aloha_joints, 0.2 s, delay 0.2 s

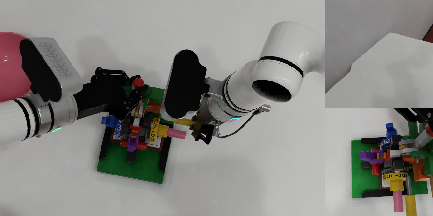R joints 70 80 24 82 -90 52 -11, 353 -73 131, 8 24 -97, 95 -31 0, 11. L joints -40 -76 -37 -88 -116 18 -131, 405 24 204, 36 -74 -56, -87 -49 8, 18. Camera 102 9 1035, 30 -3 -95, -9 -100 0
[-0.698, -1.332, -0.641, -1.542, -2.024, 0.313, -2.280, 0.29, 1.225, 1.390, 0.427, 1.433, -1.573, 0.912, -0.200, 0.18]

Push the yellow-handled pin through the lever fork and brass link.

[-0.698, -1.332, -0.641, -1.542, -2.024, 0.313, -2.280, 0.00, 1.264, 1.430, 0.438, 1.383, -1.553, 0.934, -0.221, 0.00]
